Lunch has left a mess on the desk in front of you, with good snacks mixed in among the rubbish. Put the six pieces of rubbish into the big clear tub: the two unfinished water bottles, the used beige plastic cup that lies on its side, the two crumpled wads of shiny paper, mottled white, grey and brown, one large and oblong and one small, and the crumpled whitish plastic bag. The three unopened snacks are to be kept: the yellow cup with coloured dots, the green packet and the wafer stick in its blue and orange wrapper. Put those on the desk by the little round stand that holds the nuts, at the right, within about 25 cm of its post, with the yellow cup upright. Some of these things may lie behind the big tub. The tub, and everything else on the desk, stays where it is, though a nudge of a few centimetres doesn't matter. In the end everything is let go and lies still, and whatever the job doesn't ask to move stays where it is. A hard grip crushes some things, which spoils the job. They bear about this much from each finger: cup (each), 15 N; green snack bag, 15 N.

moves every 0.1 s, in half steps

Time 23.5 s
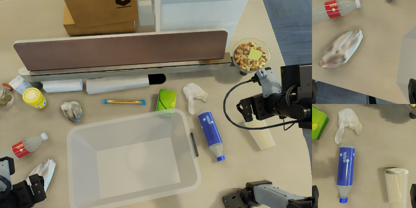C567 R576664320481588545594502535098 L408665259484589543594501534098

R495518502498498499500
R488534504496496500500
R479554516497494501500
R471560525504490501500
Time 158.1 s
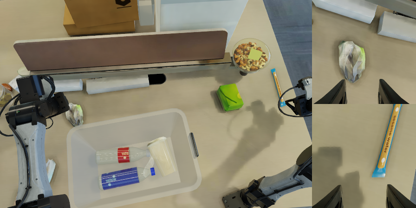C567 R639711343479583552593501536047 L413692332496586550593484533035

L520326471532482510500
L514340480534484511506
L524324464534478511500
L514348475532482510506
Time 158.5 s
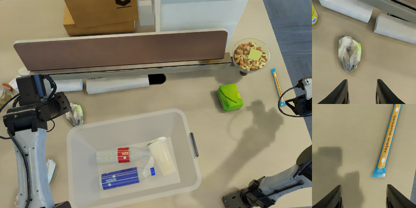C567 R639711343479583552593501536047 L418681327492585551591485539030

L519356467531480510500
L527364457529478509506
L537364443525476507500
L527376457527480508506
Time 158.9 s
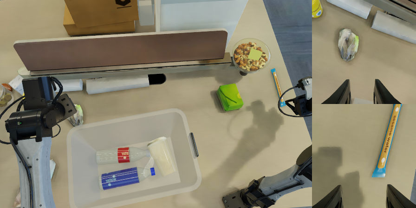C567 R639711343479583552593501536047 L425673320487585551588486545026

L525390456525478507500
L531402448523476507506
L544408435521474506500
L531410448522478504506
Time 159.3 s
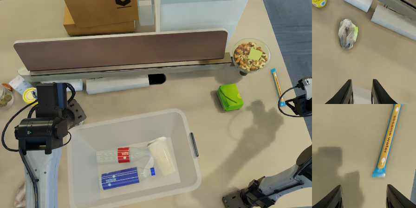C567 R639711343479583552593501536047 L433668312483585549585488551021

L528422449522476504500
L532438446522474504506
L542446435519474505500
L529440451522478504506
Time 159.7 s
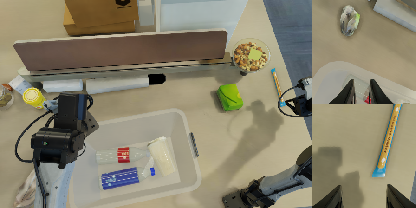C567 R639711343479583552593501536047 L442668304478586546581490558017

L524446454525476503500
L525460452523474502506
L536470445523472502500
L525460462525476501506
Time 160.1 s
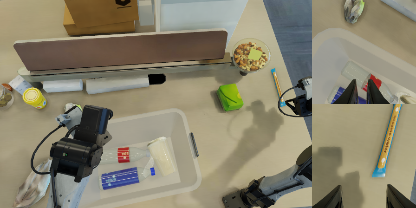C567 R639711343479583552593501536047 L450671295473586542577493564012

L517468466525474501500
L518482464523474500506
L527496459523472500500
L518480475526478499506
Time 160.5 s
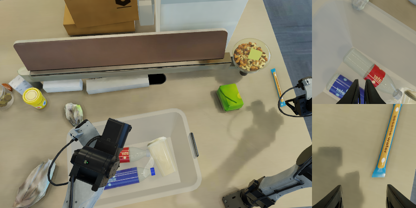C567 R639711343479583552593501536047 L456678288467587538571496570008

L504490491529476498500
L496504500527474497506
L495522496522474498500
L497502503522480498506
